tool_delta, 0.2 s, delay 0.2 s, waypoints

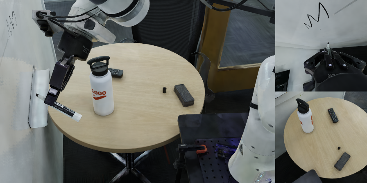R -207 505 539, -40 62 -68, -13 69 71, 17. Camera 1010, -1 67 75, 100 1 0

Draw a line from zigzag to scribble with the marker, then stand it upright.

R535495516502501502484
